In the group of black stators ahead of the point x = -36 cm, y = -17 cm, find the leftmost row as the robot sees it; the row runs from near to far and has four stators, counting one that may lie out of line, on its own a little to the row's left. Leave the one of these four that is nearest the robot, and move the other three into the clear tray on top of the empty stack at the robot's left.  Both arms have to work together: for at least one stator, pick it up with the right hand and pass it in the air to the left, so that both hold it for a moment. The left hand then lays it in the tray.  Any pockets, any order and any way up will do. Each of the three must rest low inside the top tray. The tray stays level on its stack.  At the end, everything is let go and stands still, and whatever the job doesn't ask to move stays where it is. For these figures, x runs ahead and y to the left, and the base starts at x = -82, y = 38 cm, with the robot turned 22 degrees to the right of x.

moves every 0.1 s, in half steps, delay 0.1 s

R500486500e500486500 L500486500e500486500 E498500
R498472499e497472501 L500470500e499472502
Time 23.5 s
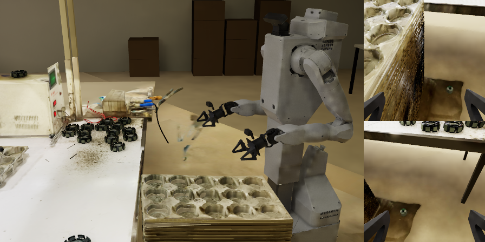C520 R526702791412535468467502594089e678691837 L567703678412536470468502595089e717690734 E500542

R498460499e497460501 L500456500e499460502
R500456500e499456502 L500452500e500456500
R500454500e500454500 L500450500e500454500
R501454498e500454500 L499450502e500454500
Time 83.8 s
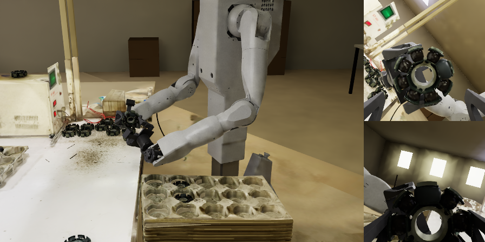C520 R439649666531461414406474478083e507642774 L442654660454463580562422499089e565636643 E500563

R498492499 L501496498
R498494499 L501496498
R498494499 L501496498
R498494499 L503494499
R500496500 L503496499
L501496498
L501496498
L501496498
L501496498
L501496498
L501496498
L501494498
L501496498
L503496499
L501496498
L501496498
hold
L501496498
L498494504
L498492510
R498496499 L498492510
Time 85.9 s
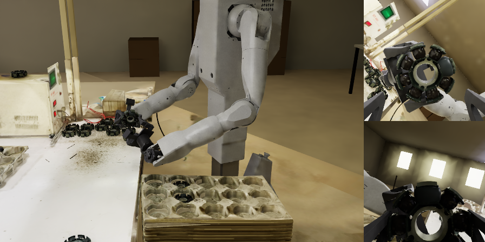C520 R438648666531460414406474478083e507642774 L442654660454463580562422499089e565636643 E500563

R498496499 L496490514
R498496499 L495490515
R500496500 L496490514
R500494500 L496492514
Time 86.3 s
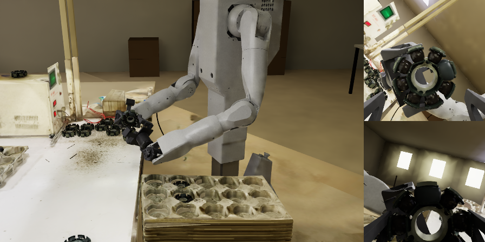C520 R438648666531460414406474478083e507642774 L441653662454463580562422499089e565637643 E500563

R500494500 L494492513
R500496500 L494492513e500494496
R500496500 L494490513e498494495
R500494500 L493492510
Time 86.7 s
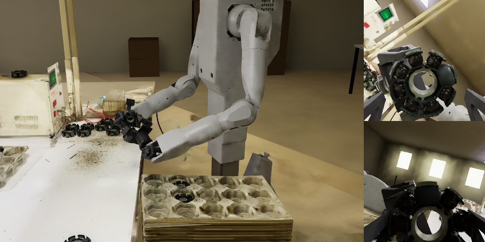C520 R438648666531460414406474478083e507642774 L440652664453462580562421498089e565637644 E500563

R500494500 L493490506
R500496500 L491488505
R500494500 L490486509
R500494500 L490488509
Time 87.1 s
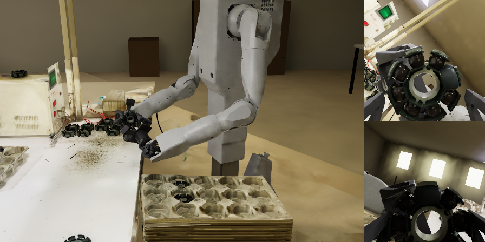C520 R438648666531460414406474478083e507642774 L439651666453462580562421499089e565637644 E500563

R500496500 L490486509
R500496500 L489486510
R500494500 L492488509
R500494500 L492488509
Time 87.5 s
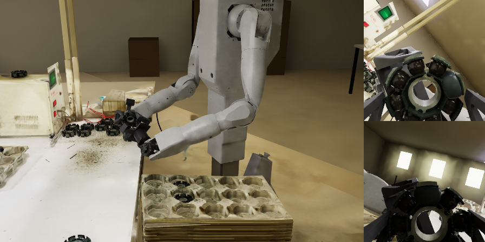C520 R438648666531460414406474478083e507642774 L437650668453462580562421499089e564637645 E500563

R500496500 L490486509
R500494500 L490488507
R500496500 L494490504500500500477
R500496500 L497494501500500500477
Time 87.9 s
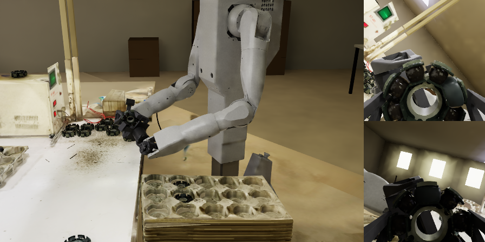C520 R438648666531460414406474478083e507642774 L436649669453463580562421499085e563637645 E500563

R500496500 L499494502502500501486
R500496500 L499494502500500500486
R500496500 L499494502500500500486
R500494500 L500494500
R500496500 L500492500
R500496500 L500494500
R500496500 L500494500
R500496500 L498494499
R500496500 L500494500
R500496500 L499494502
R500496500 L499494502
L500494500
L500494500
L500494500
L499494502
L499494502
R500496500 L500494500
L500494500
L497494501
L498494499
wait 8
R500496500500500500514
